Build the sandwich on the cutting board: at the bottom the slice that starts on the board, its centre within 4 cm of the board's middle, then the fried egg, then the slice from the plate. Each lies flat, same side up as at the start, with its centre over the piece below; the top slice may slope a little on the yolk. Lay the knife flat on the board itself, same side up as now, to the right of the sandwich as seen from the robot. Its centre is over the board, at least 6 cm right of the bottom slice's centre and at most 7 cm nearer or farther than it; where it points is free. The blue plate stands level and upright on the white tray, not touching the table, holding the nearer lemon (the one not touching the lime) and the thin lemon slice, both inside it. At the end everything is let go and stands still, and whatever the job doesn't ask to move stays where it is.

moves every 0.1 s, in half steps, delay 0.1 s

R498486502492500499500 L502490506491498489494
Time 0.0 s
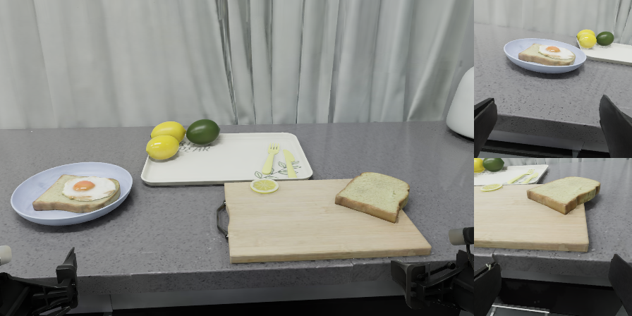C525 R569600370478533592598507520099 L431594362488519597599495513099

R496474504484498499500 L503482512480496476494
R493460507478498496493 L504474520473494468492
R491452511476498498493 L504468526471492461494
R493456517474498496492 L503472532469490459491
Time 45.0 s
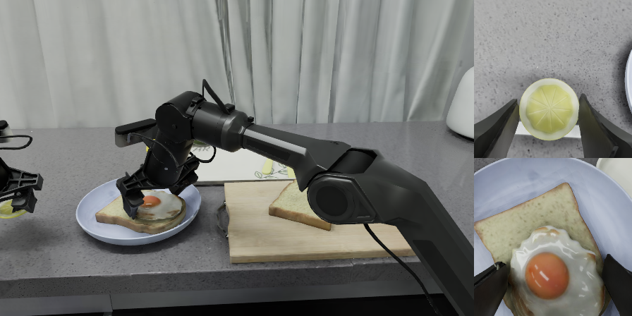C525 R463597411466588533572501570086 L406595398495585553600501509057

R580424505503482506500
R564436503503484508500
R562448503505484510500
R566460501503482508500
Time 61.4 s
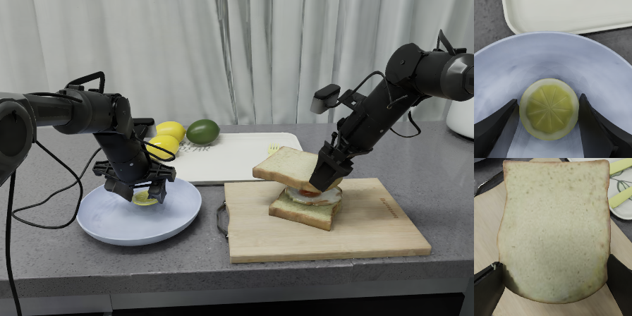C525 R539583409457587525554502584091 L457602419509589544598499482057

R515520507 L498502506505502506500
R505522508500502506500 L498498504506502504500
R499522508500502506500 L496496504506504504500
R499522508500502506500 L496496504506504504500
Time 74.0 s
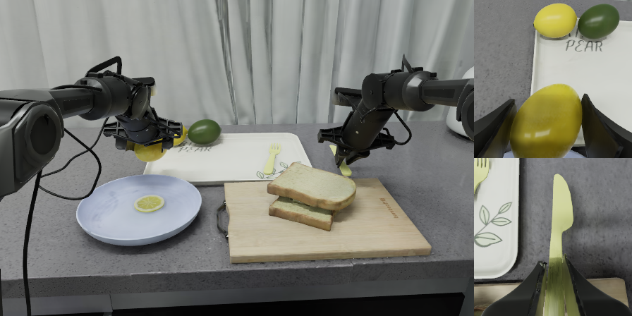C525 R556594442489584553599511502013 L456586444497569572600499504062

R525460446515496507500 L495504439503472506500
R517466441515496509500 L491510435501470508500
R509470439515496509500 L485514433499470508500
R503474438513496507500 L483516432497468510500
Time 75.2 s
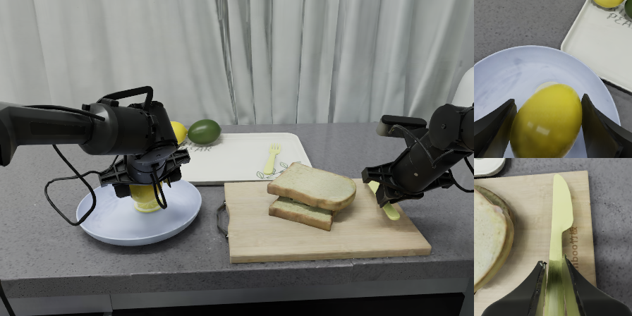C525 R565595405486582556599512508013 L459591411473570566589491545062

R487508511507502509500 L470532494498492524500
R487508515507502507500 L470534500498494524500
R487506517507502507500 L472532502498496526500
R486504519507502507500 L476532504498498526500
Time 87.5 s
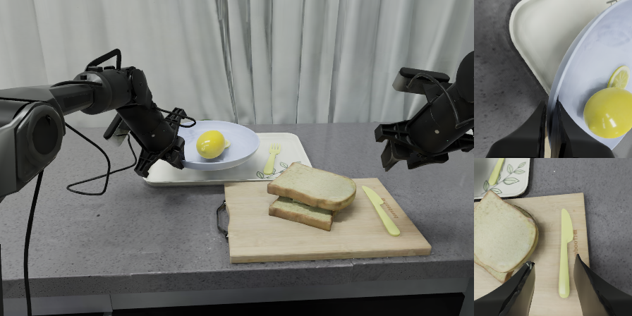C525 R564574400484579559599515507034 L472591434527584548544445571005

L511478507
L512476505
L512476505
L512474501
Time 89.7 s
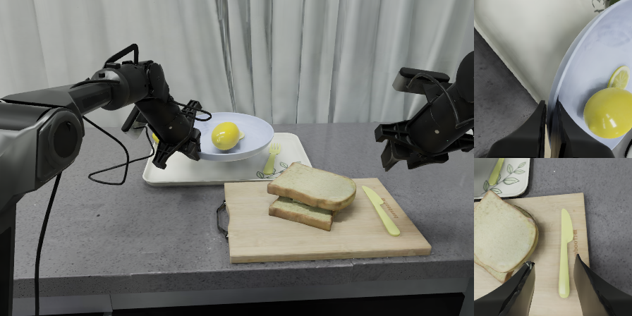C525 R564574400484579559599515507034 L481589439529582548544443570005

L515532515
L501536512
L497532512
L497532512
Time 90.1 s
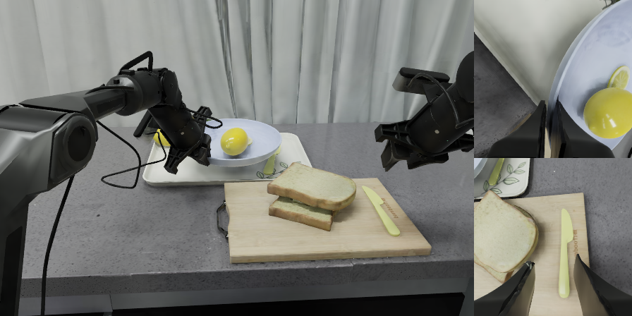C525 R564574400484579559599515507034 L484593440529583547544445571005

L497530512
L497532512
L497530512
L497528510
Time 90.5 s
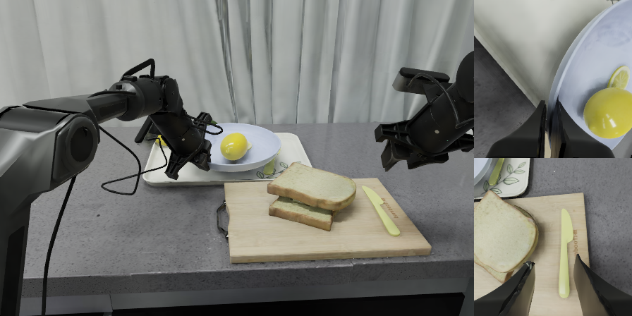C525 R564574400484579559599515507034 L484596440529583547543445571005

L497528510
L497524508
L497520508
L498516506502502500518
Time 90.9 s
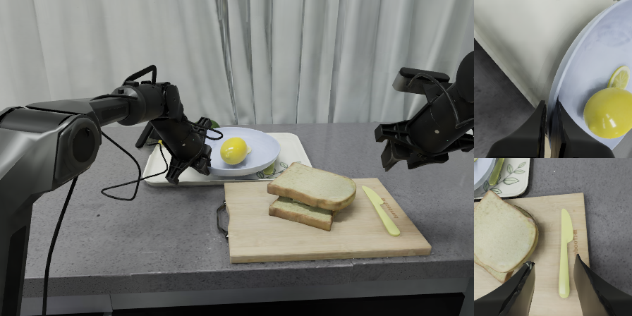C525 R564574400484579559599515507034 L484598441528583547543445571005

L498512506502502500518
L498512506502500502512
L494516502
L494516502
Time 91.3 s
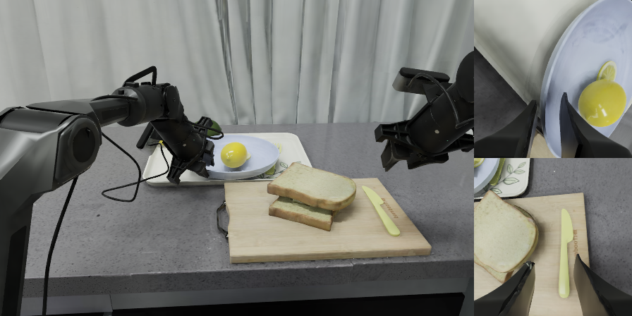C525 R564574400484579559599515507034 L484598442530582549543443570021

L494516500
L494514500
L494512500
L496508500
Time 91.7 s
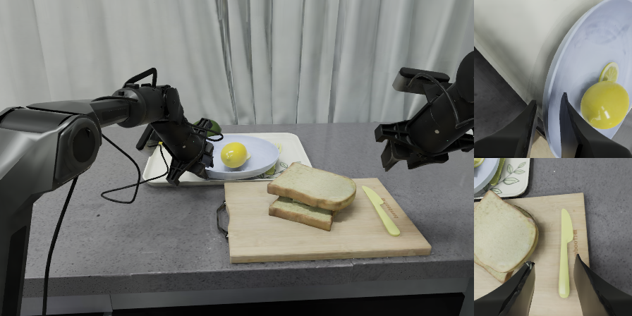C525 R564574400484579559599515507034 L484599442529583549544444570021

L498506502
hold
hold
hold
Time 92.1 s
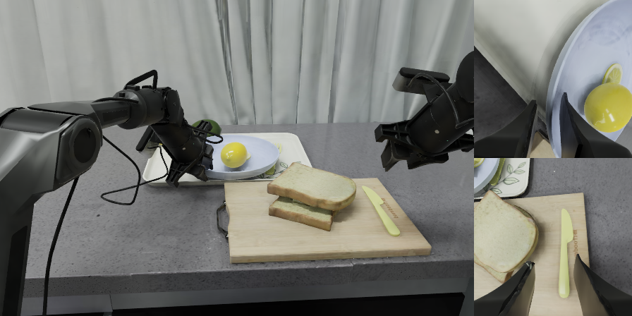C525 R564574400484579559599515507034 L484600442528583548544444570021

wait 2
L497486494
L493476485
L485452469
L476426454
L470412445
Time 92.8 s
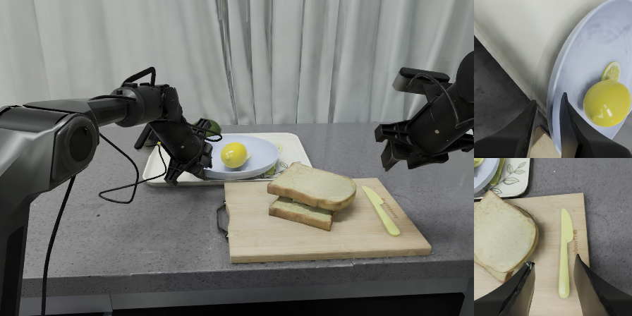C525 R564574400484579559599515507034 L483597439528583548544444570021

L467410443
L472436454
L479460464
L488484479
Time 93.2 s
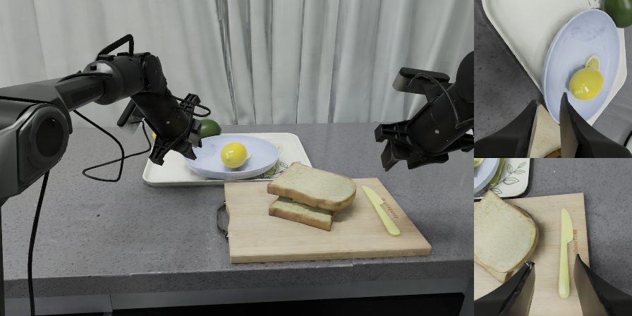C525 R564574400484579559599515507034 L479583433529582550543442569021

L493498485
L495502490
L497502492
L497500492
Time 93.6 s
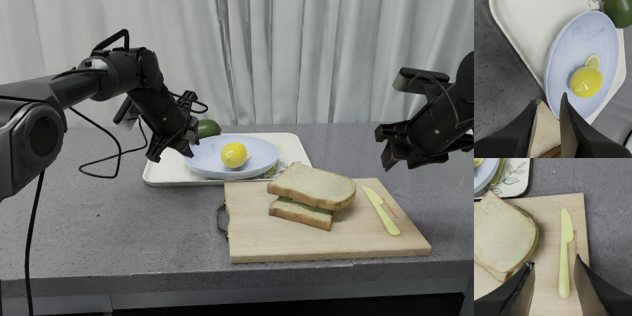C525 R564574400484579559599515507034 L478582432528582550544443570022

L497500492
L497500494
L498500496
hold
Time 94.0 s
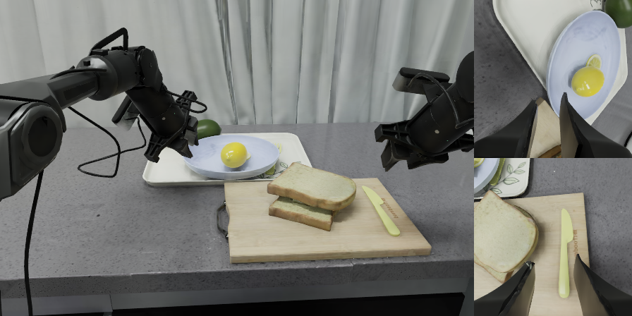C525 R564574400484579559599515507034 L478582431528583549544444570022

hold
hold
hold
hold
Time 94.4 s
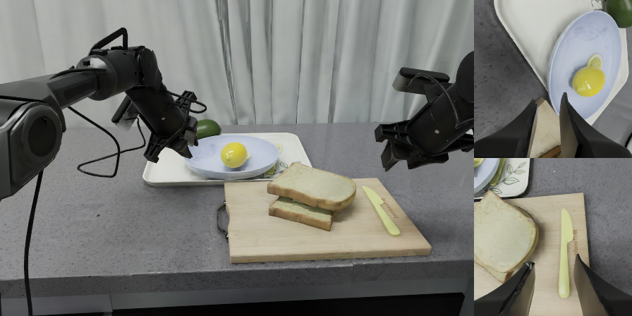C525 R564574400484579559599515507034 L478582431528583548544444570022

hold
hold
hold
hold
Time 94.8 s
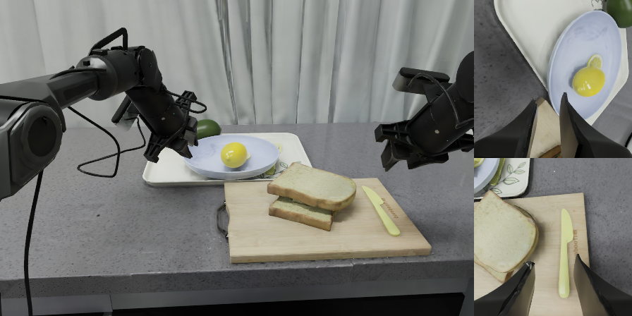C525 R564574400484579559599515507034 L478582431528583548544444570022

hold
hold
hold
hold
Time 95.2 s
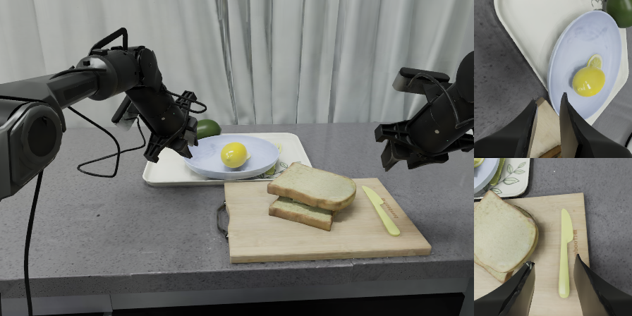C525 R564574400484579559599515507034 L478582431528583548544444570022

done
